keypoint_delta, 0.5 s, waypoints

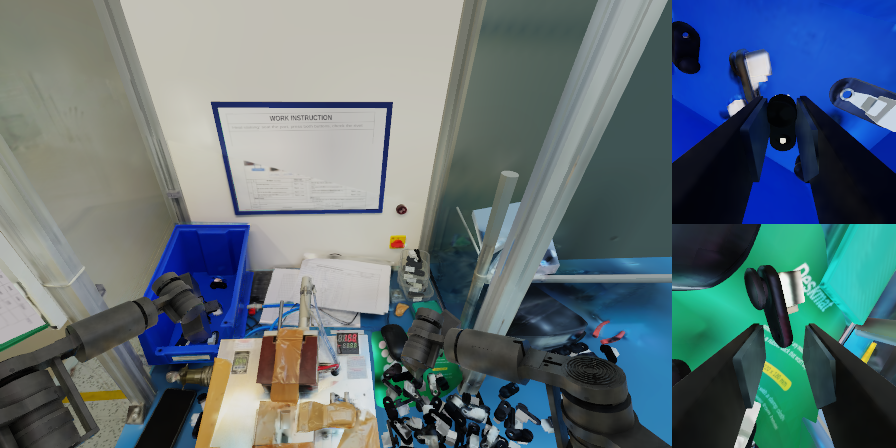R 244 755 472, 25 92 30, 74 -38 56, 29. L -369 723 566, -10 91 41, 42 41 -81, 19. Base. Camera 782, 0 58 81, 100 0 0

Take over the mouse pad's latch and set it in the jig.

R497501501522490514480512482 L500501500508508485492493515 B500500500
